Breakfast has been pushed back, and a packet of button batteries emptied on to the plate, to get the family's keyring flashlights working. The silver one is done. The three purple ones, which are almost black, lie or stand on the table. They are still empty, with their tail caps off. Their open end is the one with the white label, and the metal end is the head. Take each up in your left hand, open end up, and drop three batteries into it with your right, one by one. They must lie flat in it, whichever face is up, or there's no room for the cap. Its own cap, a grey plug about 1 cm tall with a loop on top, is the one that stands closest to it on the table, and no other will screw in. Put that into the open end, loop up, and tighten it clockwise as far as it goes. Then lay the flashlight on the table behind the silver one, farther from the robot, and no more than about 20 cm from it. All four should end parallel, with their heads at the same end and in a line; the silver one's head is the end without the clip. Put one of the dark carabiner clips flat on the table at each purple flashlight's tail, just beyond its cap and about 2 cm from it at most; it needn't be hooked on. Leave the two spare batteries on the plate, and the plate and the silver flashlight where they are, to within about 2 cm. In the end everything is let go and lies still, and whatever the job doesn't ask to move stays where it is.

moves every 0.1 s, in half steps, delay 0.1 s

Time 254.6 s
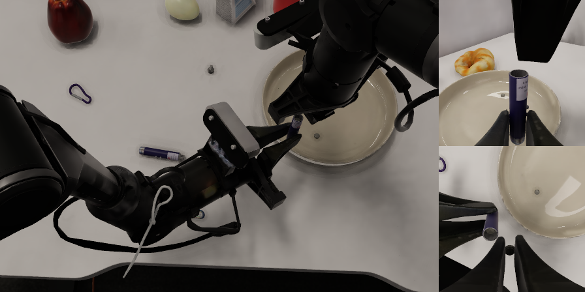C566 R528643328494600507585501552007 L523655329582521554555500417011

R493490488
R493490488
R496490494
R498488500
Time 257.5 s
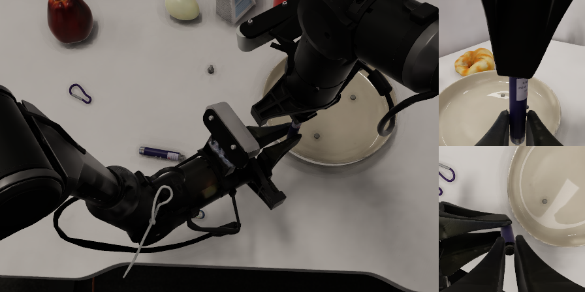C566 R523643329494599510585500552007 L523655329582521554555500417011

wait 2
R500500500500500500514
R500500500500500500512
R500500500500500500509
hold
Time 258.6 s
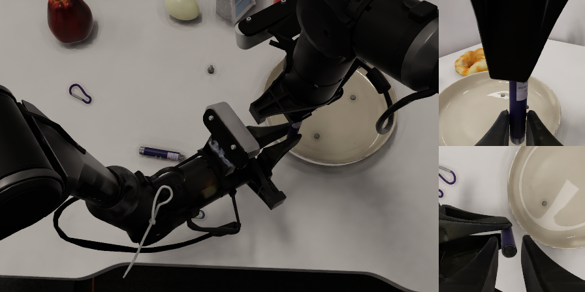C566 R522641332492599512585500552018 L523655329582521554555500417011

R468498544498510500500
R463518552498514500500
R463532552496524502500
R465538550494536504500
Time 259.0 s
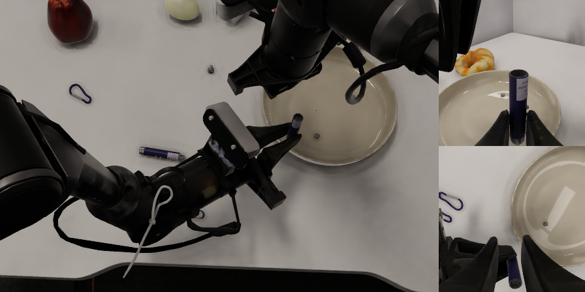C566 R515642340492599513589501546018 L523655329582521554555500417011

R466542546494544506500
R470542544494548508500
R470542542497548510500
R468540546499548512500
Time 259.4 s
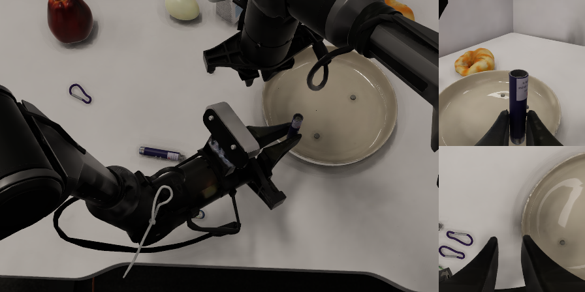C566 R509650348492599512597505522018 L523655329582521554555500417011

R467540548499548514500
R467540550499548514500
R467540548499548514500
R467538548501548516500
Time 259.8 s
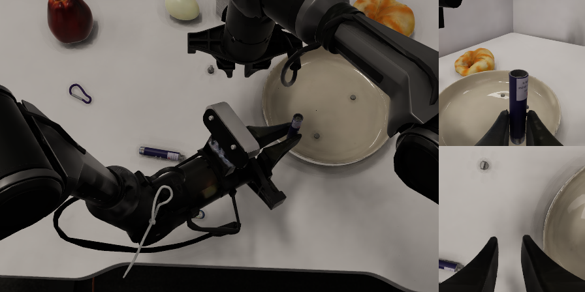C566 R503657356490598515599510497018 L523655329582521554555500417011

R465542548501548516500
R467540548501544516500
R476532537499532512500
R482528531498522508500
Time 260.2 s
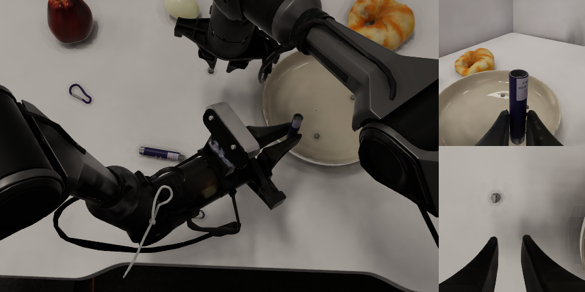C566 R498665363488597519595517473018 L523655329582521554555500417011

R485524525500512506500
R487522519498508504500
R493520514498506502500
R495516512498506502500
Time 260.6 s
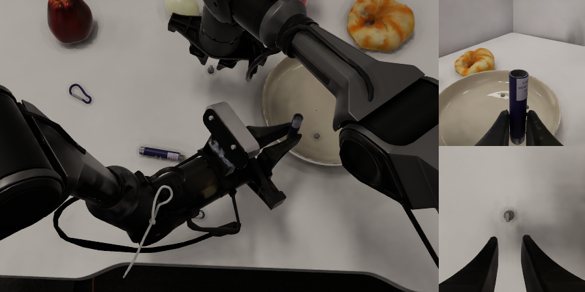C566 R494669367486597521593520469018 L523655329582521554555500417011

R498512506496506502500
R500510504
R502512504
R500512504
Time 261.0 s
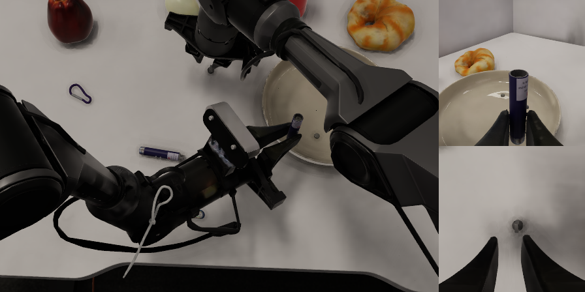C566 R493671369485596522592521468018 L523655329582521554555500417011

R500512502
R504508500
R506504496
R506500496
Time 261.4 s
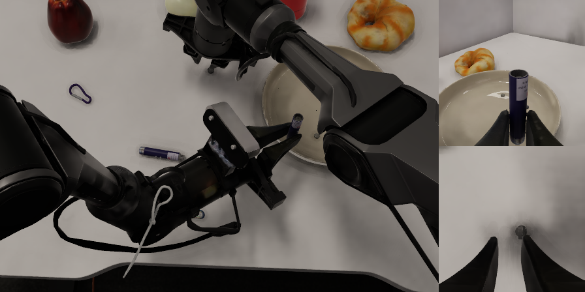C566 R492673370486597521592521468018 L523655329582521554555500417011

R506498496
R506498496
R508500494
R506498496
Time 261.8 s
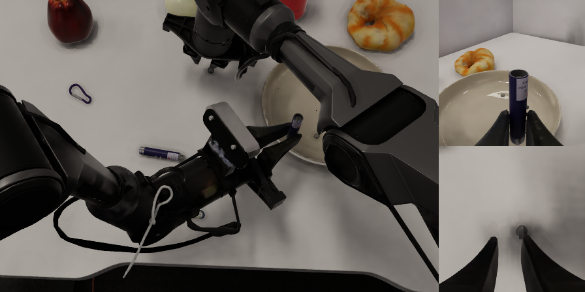C566 R492673370485597521592521467018 L523655329582521554555500417011

R506498498
R504498498
hold
hold
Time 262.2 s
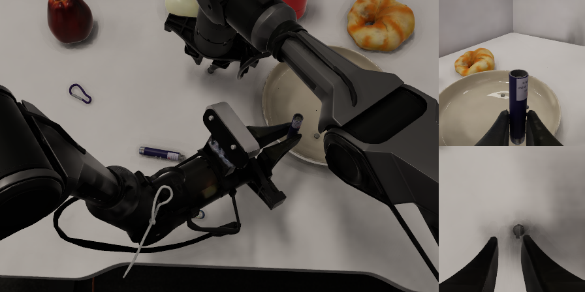C566 R493674369486597520592520467018 L523655329582521554555500417011

hold
hold
hold
hold
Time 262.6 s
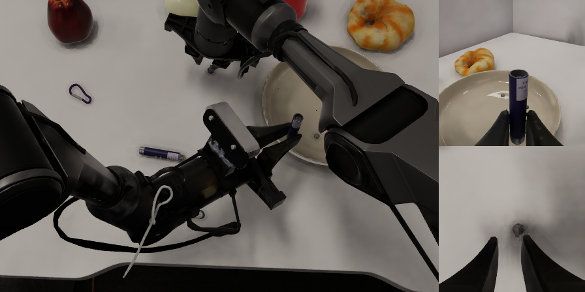C566 R493673369486597520592520467018 L523655329582521554555500417011

hold
R502510500498498498500
R502518500
R502522502496500496500
R500524504
R500520502
R500518502
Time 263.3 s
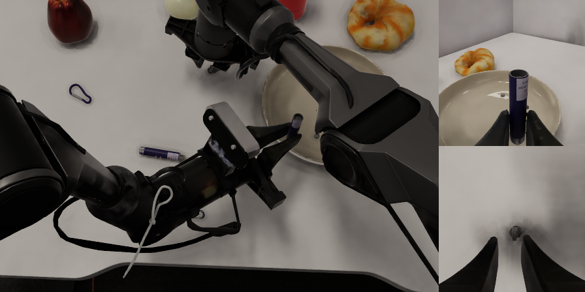C566 R493676369488598517592518466018 L523655329582521554555500417011

R498518504
R498520506
R498518506
R498516506
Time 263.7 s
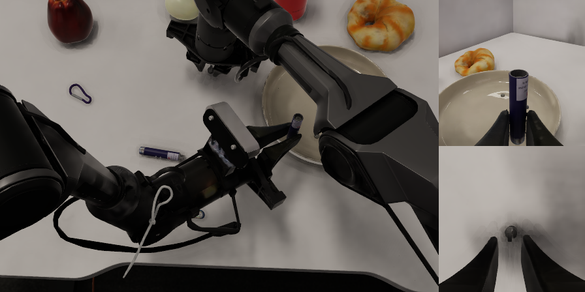C566 R494677368488598516592517466018 L523655329582521554555500417011

R498512506
R498512506
R498510506
R498510506
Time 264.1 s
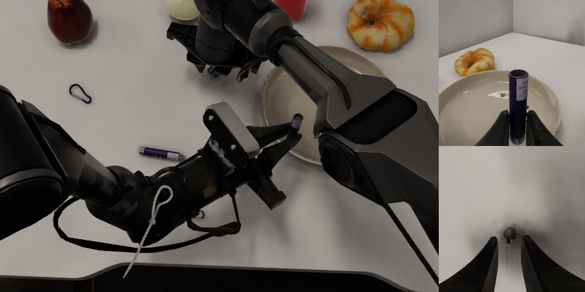C566 R494678368488598517592517466018 L523655329582521554555500417011

R498508504
R500506502
R500504502
hold
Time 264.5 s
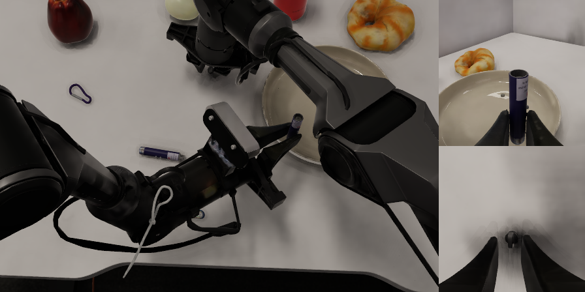C566 R493679369487598517592518466018 L523655329582521554555500417011

hold
R500496502
R500494502
R498494502
R498496502
R498494502
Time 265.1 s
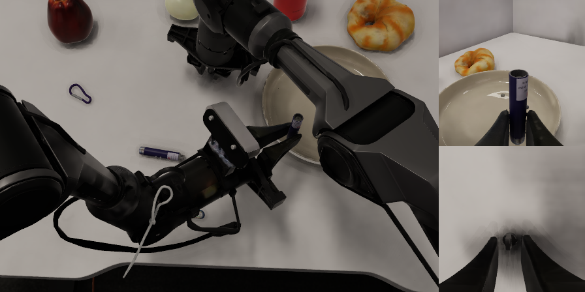C566 R494680369488598517592518466018 L523655329582521554555500417011

hold
hold
hold
hold
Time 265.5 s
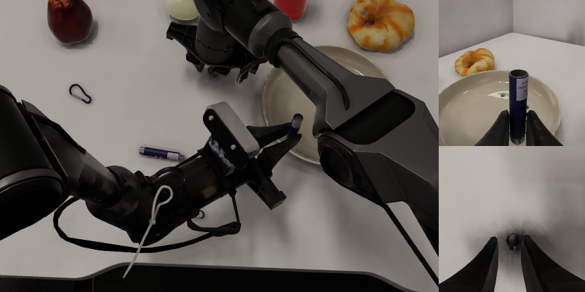C566 R493679369487598518592519466018 L523655329582521554555500417011

hold
R502502498498500498495
R502502498498500498495
R502502498498498498492
R502504498498498498493
R500502498500500500495
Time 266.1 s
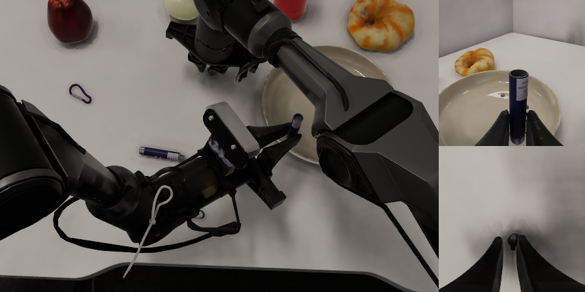C566 R493679369487598517593518467006 L523655329582521554555500417011

R500500500500500500495
hold
hold
hold
hold
R500500500500500500505
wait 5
R504478496 L498510504508500508490
R507454490502500502500 L494520506517500517490
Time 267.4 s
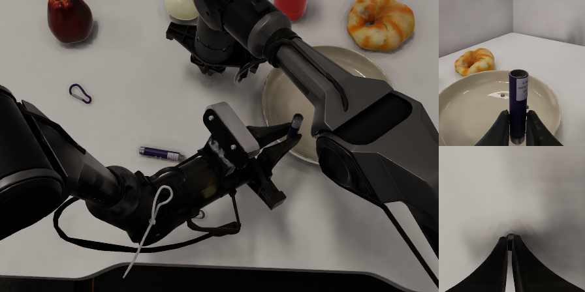C566 R493679369488598517593518467003 L523655329582521554555501416011

R515432479502488498500 L492526508523500523490
R519416473504474498500 L491532511523500525490
R513436479504476498500 L493528510515500517490
R515454477504470496500 L494518508507498510490
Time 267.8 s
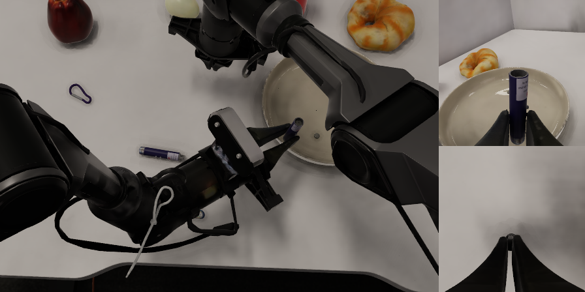C566 R496667366488598517596516476003 L523657329580523555552517416011

R517468475502462494500 L494514506
R518472471502454492500 L494512506
R517470473504452494500 L494512506
R517470473504452496500 L496512504
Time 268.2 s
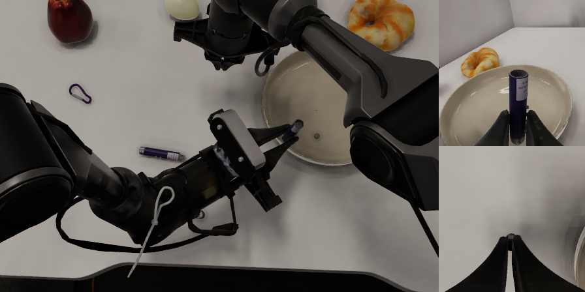C566 R500663361489598514599511498003 L522658329580523555552518417011

R515472475504450496500 L496508504
R515472477504450498500 L496504504
R515472477504450498500 L498502502
R515472475504450500500
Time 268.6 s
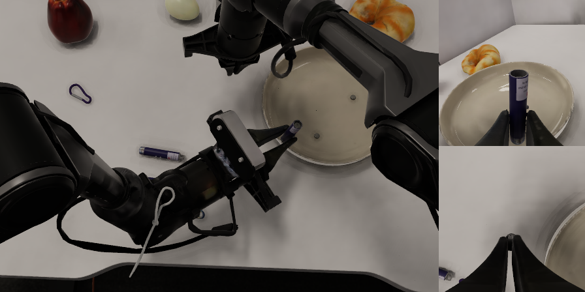C566 R504659356490599511596507525003 L522659330579524556553518417011

R515472475506450500500
R515472475506450500500
R515472475506450500500
R513472475506452500500
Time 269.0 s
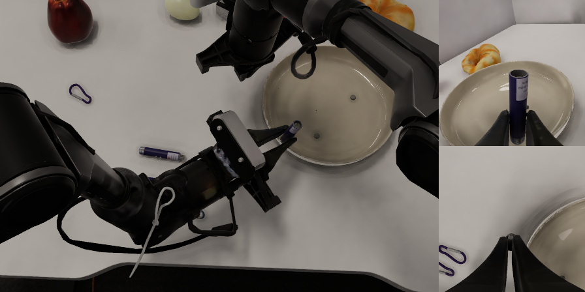C566 R507656352489599509587505548003 L522659330579524556553518417011

R515472475508452500500
R515474475508452502500
R515474475508450502500
R513474477508450502500
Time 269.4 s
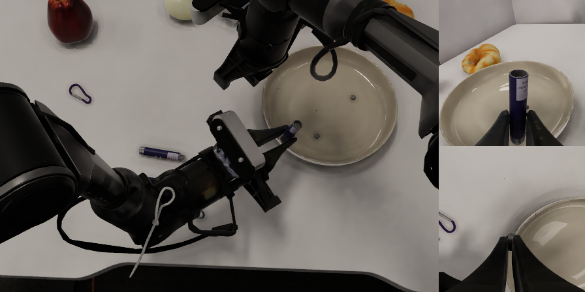C566 R511651347488599508568503573003 L522659330579524556553518417011

R513474475508450502500
R515474475508452502500
R515474475508452504500
R515474473510452503500
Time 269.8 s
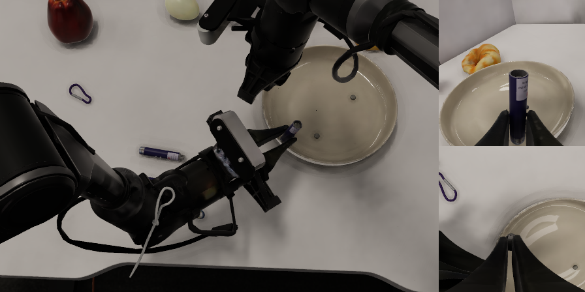C566 R514647343487599507546500589003 L522659330579524556553518417011

R517474473510450503500
R520474467510450503500
R524476463510452503500
R524484461510464503500
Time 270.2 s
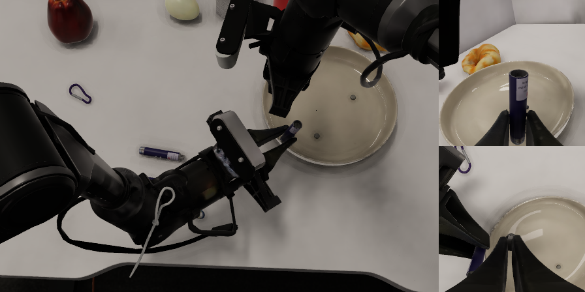C566 R518643337485599506519497598003 L522659330579524556553518417011

R520492465508478504500
R516496471504488504500
R513498477504494506500
R509498483504496506500
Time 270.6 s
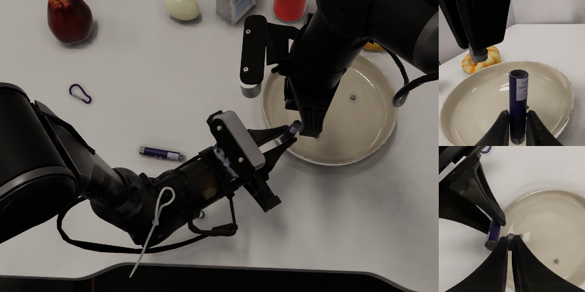C566 R523642332484599507508495600003 L522659330579524556553518417011

R503498490504498506500
R502498492
R503498490
R505500488
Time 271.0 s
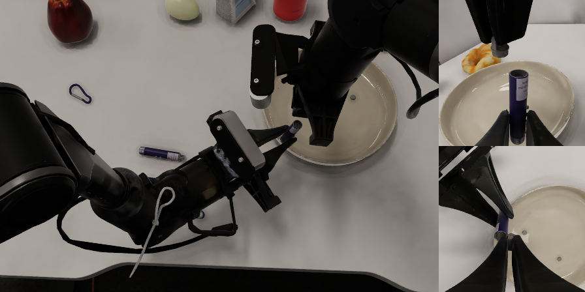C566 R524642329483598507507494600003 L522659330579524556553518417011

R505500488
R502500492
R498498496
R496498500
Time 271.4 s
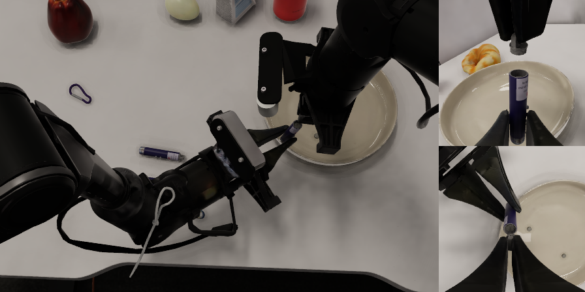C566 R526643328483598507507494600003 L522659330579524556553518417011

R494498502
R494498502
R494498502
R496498500
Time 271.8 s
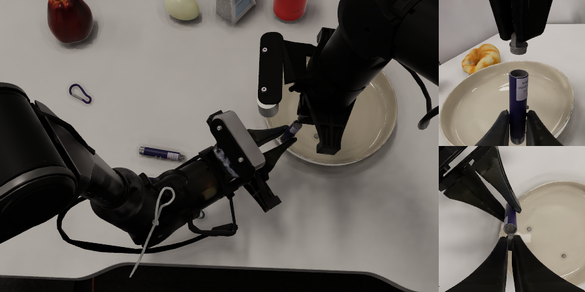C566 R525642328482598508507493600003 L522659330579524556553518417011

hold
hold
hold
hold
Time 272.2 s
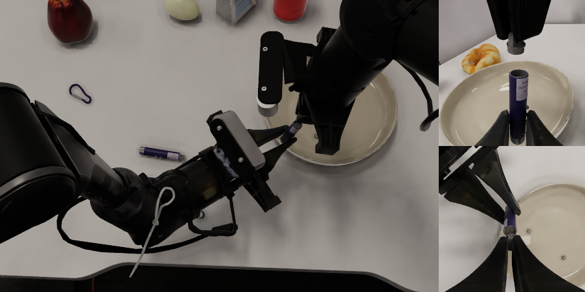C566 R525642328481598508507493599003 L522659330579524556553518417011

R502502500
R504502498
R504502498508458496500
R502500498516418491500
R500500500521386487500
R500500500525376487500
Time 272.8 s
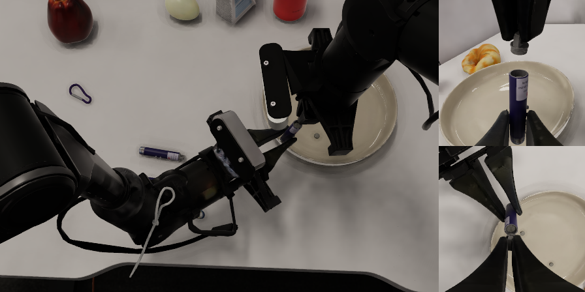C566 R526643328481598508473487595003 L522659330579524556553518417011

R498506500518414491500
R498512500508454496500
R496518502502486498500
R496522500
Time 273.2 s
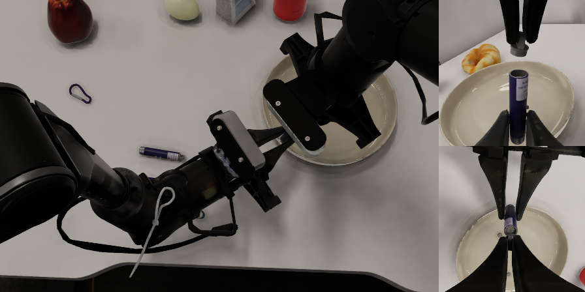C566 R525643328481598509440481578003 L522659330579524556553518417011

R496526500
R498522498
R496524500
R496524500
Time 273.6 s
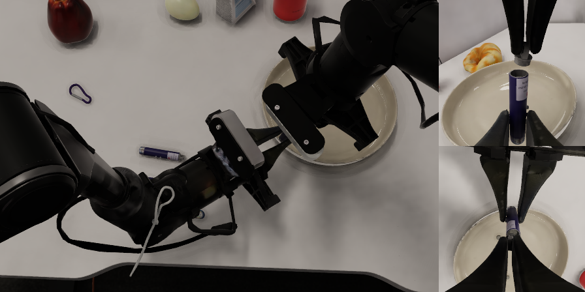C566 R525645328480598509440481578003 L522659330579524556553518417011

R496524500
R498520500
R498518500
R498516500 L502496500
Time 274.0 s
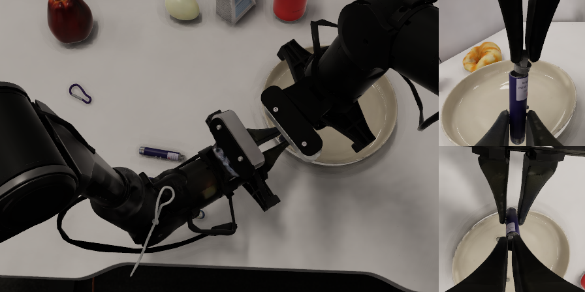C566 R525646328480598509440481578003 L522660330579525556553518417011

R498516500 L502496500
R498514500 L502496500
R498514500 L502496500
R500512500 L502496500
R500510500 L502494500
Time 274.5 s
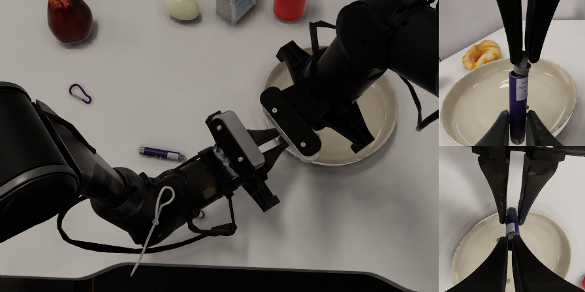C566 R525647328481598508440482578003 L521660330579526556553518417011

R500506500 L502492500
R500504500 L502490500
L502490500
L502492500
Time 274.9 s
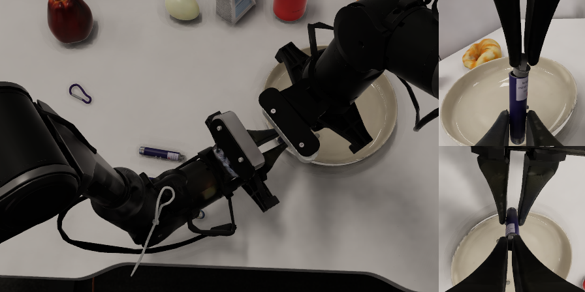C566 R524648328481598508440482578003 L521661330578526556553518417011

L502492500
L502492500
L502492500
L502492500
L502492500
L502494500
L502494500
L502494500
L502494500
L502494500
L502494500
L502494500
R502500500500500500514 L502494500
R500500500500500500506 L500494500
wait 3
